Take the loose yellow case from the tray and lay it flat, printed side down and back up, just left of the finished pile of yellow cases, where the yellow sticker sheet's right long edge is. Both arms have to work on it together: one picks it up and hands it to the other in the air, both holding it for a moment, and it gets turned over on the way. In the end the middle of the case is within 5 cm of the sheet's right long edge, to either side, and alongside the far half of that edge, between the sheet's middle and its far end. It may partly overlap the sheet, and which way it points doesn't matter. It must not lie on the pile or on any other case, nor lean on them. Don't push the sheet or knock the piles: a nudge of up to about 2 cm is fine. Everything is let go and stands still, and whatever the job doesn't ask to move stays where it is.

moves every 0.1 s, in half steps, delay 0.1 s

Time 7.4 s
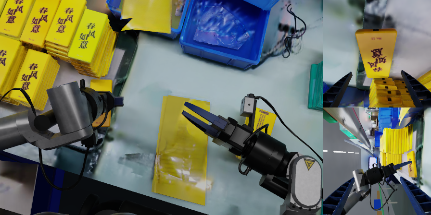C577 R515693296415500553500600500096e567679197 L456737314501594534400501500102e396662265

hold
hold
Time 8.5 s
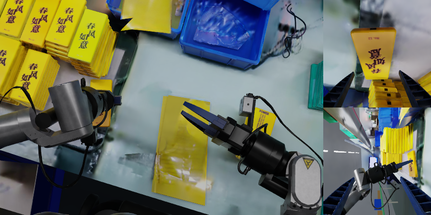C577 R515693296415500553500600500096e568679197 L456740315501594534400501500093e396661267

L499510506
L501508504
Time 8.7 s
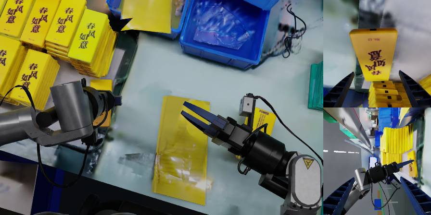C577 R515693296415500553500600500096e568679197 L455741316500594534400500500093e396660268

L502508501
L502508501
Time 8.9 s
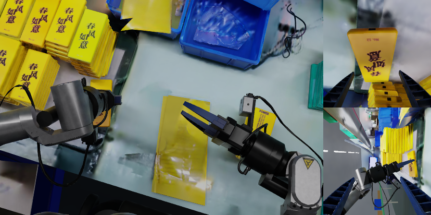C577 R515693296415500553500600500096e568679197 L455742316500594534400500500093e396660268

L502508500e502492510
L502510500e503490512
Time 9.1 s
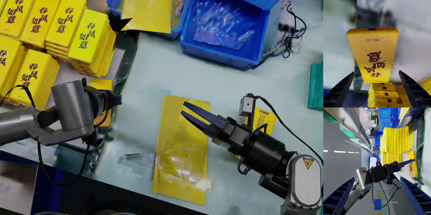C577 R515693296415500553500600500096e568679197 L455742316500594534400500500093e396660268

L499508502
L499508502
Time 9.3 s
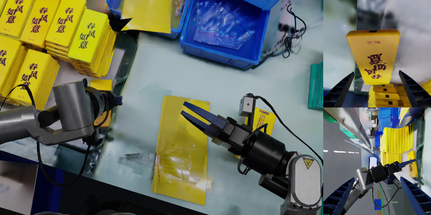C577 R515693296415500553500600500096e568679197 L455743316501594534400500501093e396659269

L500510502
L502510501
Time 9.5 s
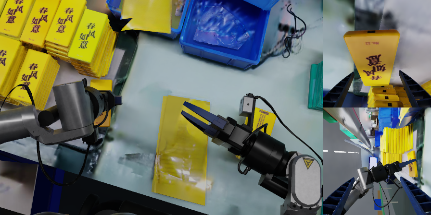C577 R515693296415500553500600500096e568679197 L455744317500594534400500500093e397659269

L502510500
L502508500
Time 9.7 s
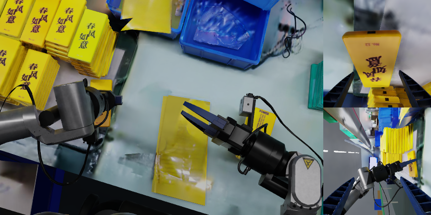C577 R515693296415500553500600500096e568679197 L455745317500594534400500500093e397659269

L501504498e502496508
Le502494508
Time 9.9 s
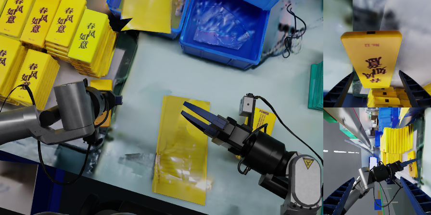C577 R515693296415500553500600500096e568679197 L455746317500594534400500500093e397659270

hold
hold
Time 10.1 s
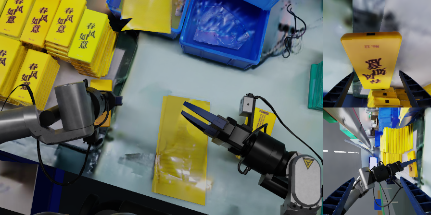C577 R515693296415500553500600500096e568679197 L455746317500594534400500501093e397659270

hold
L502500500500502500460
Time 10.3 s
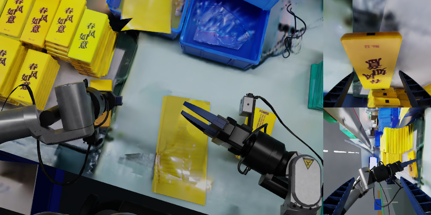C577 R515693296415500553500600500096e568679197 L455746317500594534400500501093e397659270

L502500500500500500460
L500500500500500500472
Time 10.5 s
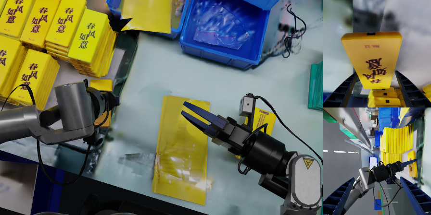C577 R515693296415500553500600500096e568679197 L455746317500594534400500501063e397659270

L500500500500500500488
L500500500500500500488
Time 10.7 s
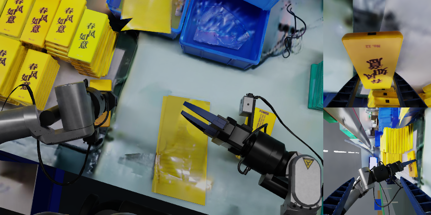C577 R515693296415500553500600500096e568679197 L455746317500594534400500501063e397659270

L500500500500500500488
L502482491499500494490
L505464485500500490490
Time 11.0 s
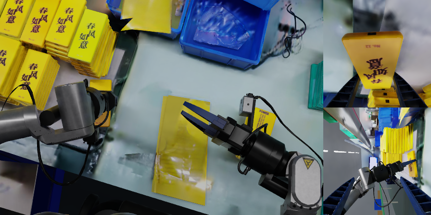C577 R515693296415500553500600500096e568679197 L456745316502594533400502501063e396658270

L508462490501500477490
L513468493500500465490
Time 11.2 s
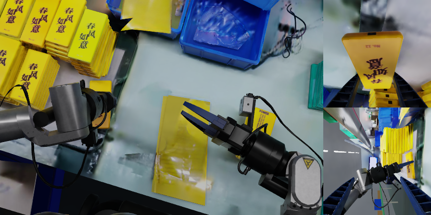C577 R515693296415500553500600500096e568679197 L457741315507594534400507501063e393656269

L507472494500498465490
L511472493498500466490
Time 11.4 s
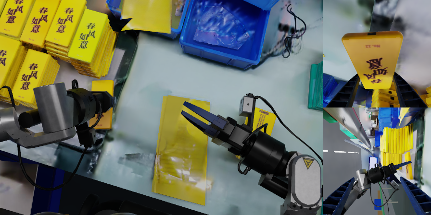C577 R515693296415500553500600500096e568679197 L458738314520592534402520501063e388652266

L517470492498500466490
L517470494500498465490
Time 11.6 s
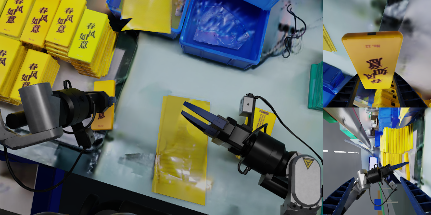C577 R515693296415500553500600500096e568679197 L460735313532589533406533501063e383648263

L521470493500498465490
L521468495500500465490
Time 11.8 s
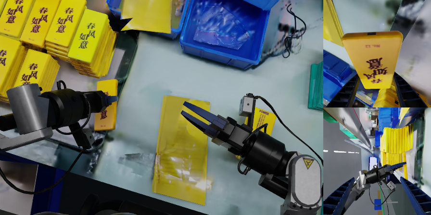C577 R515693296415500553500600500096e568679197 L464731312546582533413549501063e380644260

L526466498500500465490
L526468498500498465490
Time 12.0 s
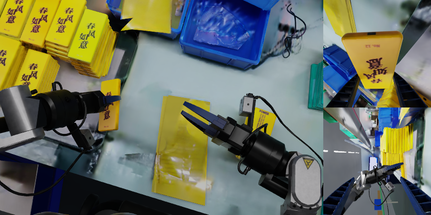C577 R515693296415500553500600500096e568679197 L467728312555577533418558501063e378643259

L532468495498500466490
L532468495498500466490
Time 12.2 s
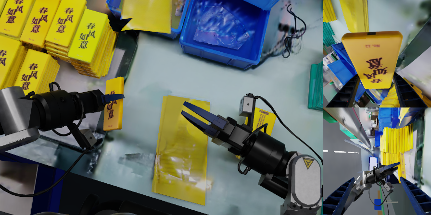C577 R515693296415500553500600500096e568679197 L471724311567567532429571500063e377640259

L539462499500500465490
L540464497500500465490
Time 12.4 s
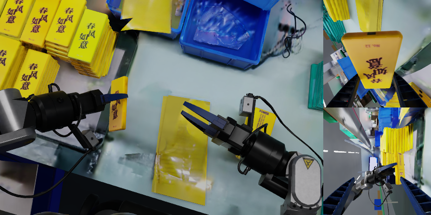C577 R515693296415500553500600500096e568679197 L474720310574559532437578500063e378639260

L547460499500500465490
L549460499500500465490
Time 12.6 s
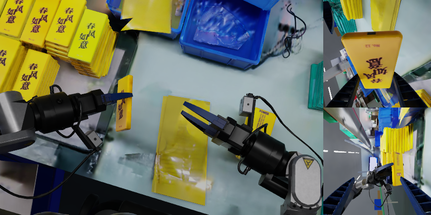C577 R515693296415500553500600500096e568679197 L479716310581549532448585500063e379639263

L555458497500502463490
L557458497500502465490
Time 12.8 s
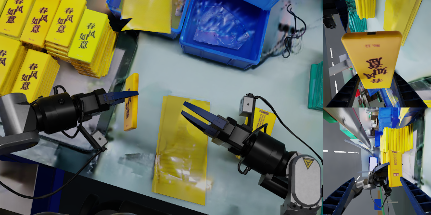C577 R515693296415500553500600500096e568679197 L484712310587538532460592500063e381641264

L561456498502500465490
L563452497500500463490
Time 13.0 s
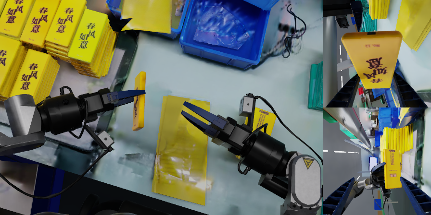C577 R515693296415500553500600500096e568679197 L490707310591526532472596500063e383644265

L567450498498500464490
L576446501500500465490
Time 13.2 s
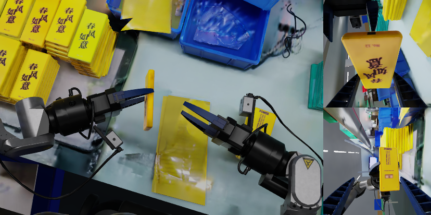C577 R515693296415500553500600500096e568679197 L497703309594514532485599499063e386650266

L570450500501500477490
L560456500501500487490
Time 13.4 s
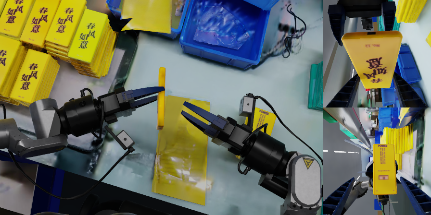C577 R515693296415500553500600500096e568679197 L506697309595503532497600499063e391655266

L531472503501500494490
L511486502
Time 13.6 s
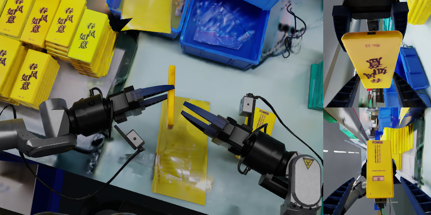C577 R515693296415500553500600500096e568679197 L509694309595501532499600499063e392657266

L500496502
L500496502
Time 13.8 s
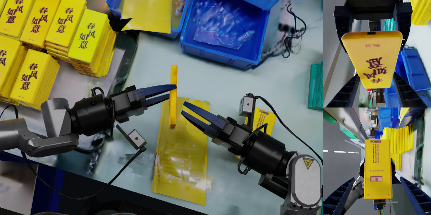C577 R515693296415500553500600500096e568679197 L510694309595501532500600499063e392657267

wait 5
R489500507500498502490
R480500513502498501490
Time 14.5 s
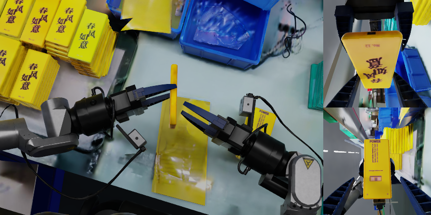C577 R515693297415500553500600500091e568679198 L510693309595500532500600499063e392657267

R477498514502498500495
R482500510
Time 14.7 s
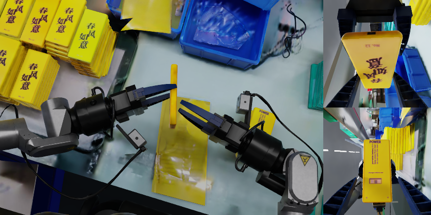C577 R513693298415500552500600500086e567679199 L510693309595500532500600499063e392657267

R485498508
R487498507
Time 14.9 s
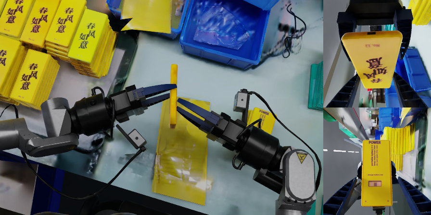C577 R511693299415500552501600500086e567680200 L510693309595500532500600499063e392657267

R487498507
R489500507
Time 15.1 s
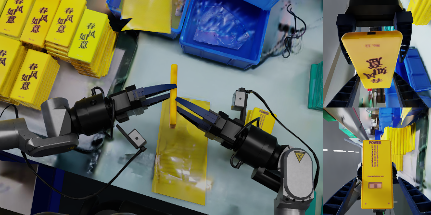C577 R510693299414500552501600501086e566680201 L510693309595500532500600499063e392657267

R489500507
R491500506
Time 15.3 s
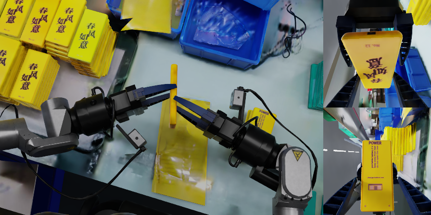C577 R509693300414500552501600501086e566680201 L510693309595500532500600499063e392657267

R492500502500500502464
R496500501500500502464
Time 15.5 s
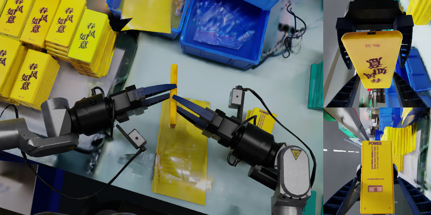C577 R509693300414500552500600501079e566680201 L510693309595500532500600499063e392657267

R498500500499500502478e510496500
R498500499498500500487e510496500
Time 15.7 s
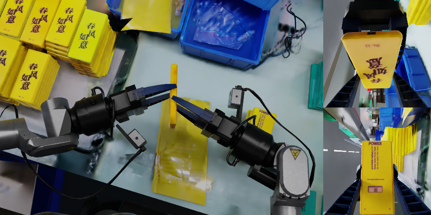C577 R509693301415500552500600501064e566680202 L510693309595501532500600499063e392657267

R500498498500500500487
R500498498500500500487
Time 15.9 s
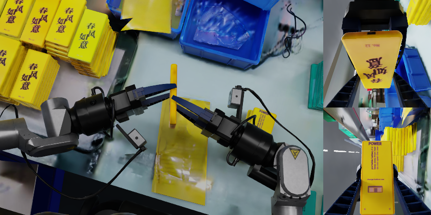C577 R509693301415500552500600500064e567680201 L510693309595500532500600499063e392657267

hold
hold
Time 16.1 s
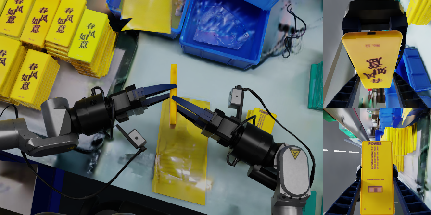C577 R509693301415500552500600500064e567680201 L510693309595500532500600499063e392657267

hold
hold
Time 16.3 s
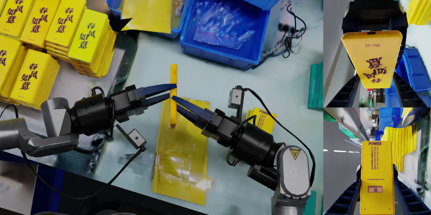C577 R509693301415500552500600500064e567680201 L510693309595500532500600499063e392657267

hold
L500500500500500500533
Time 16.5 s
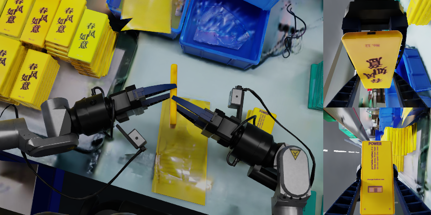C577 R509693301415500552500600500064e567680201 L510693309595500532500600499063e392657267

L500500500500500500533
L500502500500500500523
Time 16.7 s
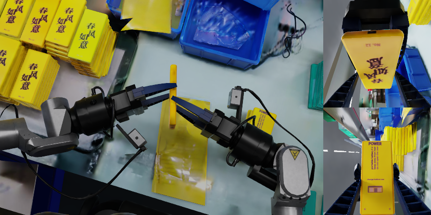C577 R508693300415500552500600500064e567680201 L510693309595500532500600499091e392657267

hold
hold
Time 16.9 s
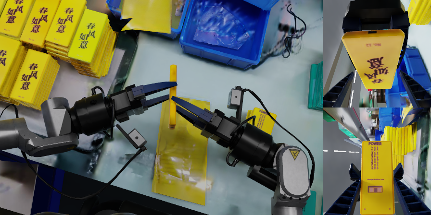C577 R508693300415500552500600500064e567680201 L510693309595500532500600500095e392657267

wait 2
L477484491500500500507
L455464484500500500507
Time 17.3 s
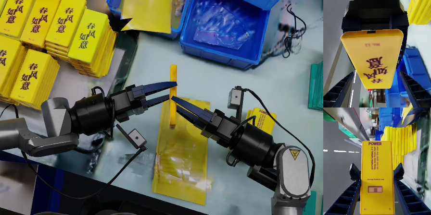C577 R509693300415500552500600500064e567680201 L509692308595500531500600499098e390655266

L431448479
L420440476
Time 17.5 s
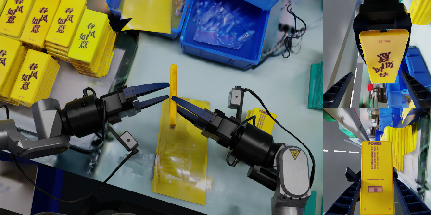C577 R509693300415500552500600500064e567680201 L504688307595500531500600500102e387651265

L451464485
L486492495
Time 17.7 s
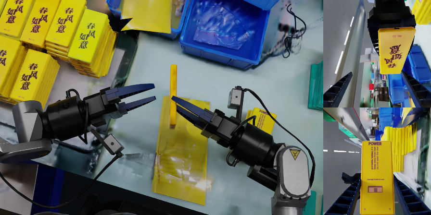C577 R509693300415500552500600500064e567680201 L496682304595500532500600500102e381644263

hold
hold
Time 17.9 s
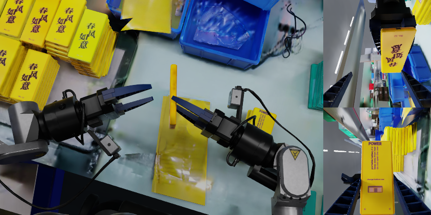C577 R509693300415500552500600500064e567679201 L496682304595500532500600500102e380643262

R522506499501500496490
R543512498502500489490
R545518498499500478490
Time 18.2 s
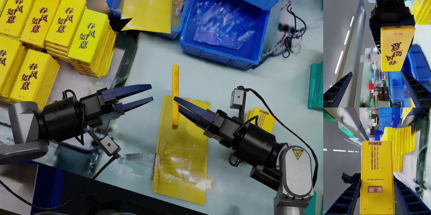C577 R513694300415502552503600501064e570678201 L496682304595500532500600499102e380643262

R535522494498500467490
R527520494500500463490
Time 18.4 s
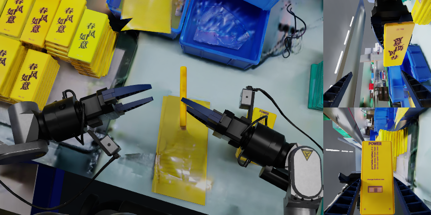C577 R516696300415510552512599500064e573677200 L496682304595500532500600499102e380643262

R522526491500500463490
R520528489500498465490
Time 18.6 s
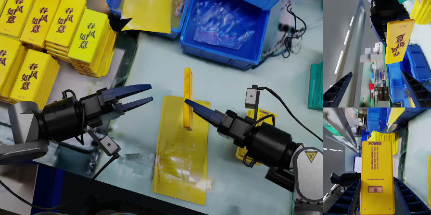C577 R520699299418525552529596500064e578674199 L496682304595500532500600499102e380643262

R520532487500498465490
R518534488500500465490
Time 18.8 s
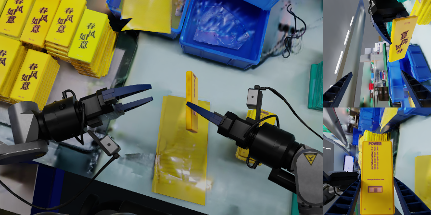C577 R522702298422536552542591500064e581672198 L496682304595500532500600499102e380643262

R515534486500500465490
R513538485500500465490
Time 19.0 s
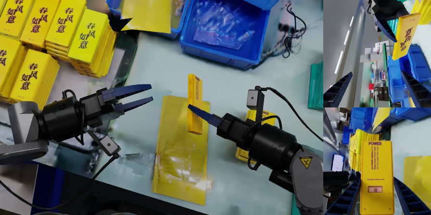C577 R524705298426543552551586500064e583670197 L496682304595500532500600499102e380643262

R511538487500500465490
R509540486498498466490
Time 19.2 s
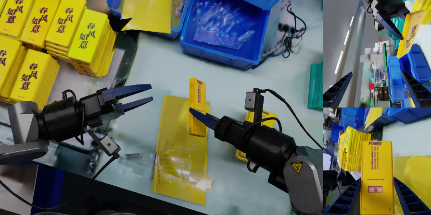C577 R526710296435555552564576499064e586669196 L496682304595500532500600499102e380643262

R507540488498498466490
R505540488500498465490
